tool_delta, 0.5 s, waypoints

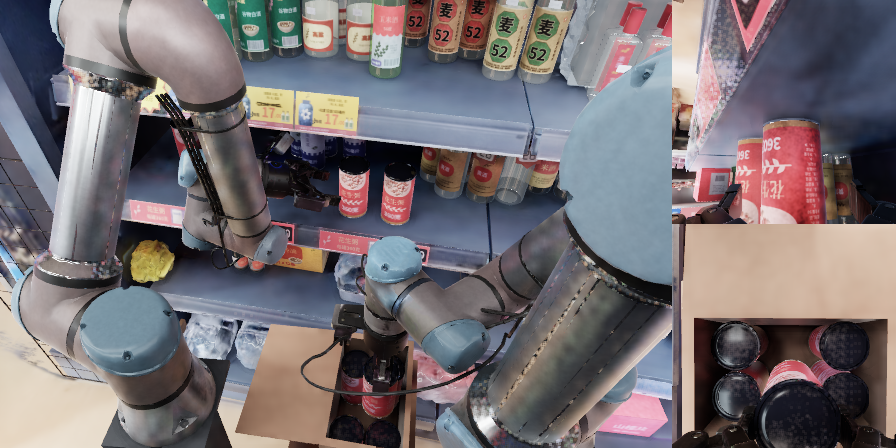R 86 759 423, 2 100 -1, 17 0 99, 66. L -3 600 775, 91 35 24, -26 1 97, 88. Camera 373, 0 67 74, 100 0 0

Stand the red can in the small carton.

R492500542500498500460 L497501517
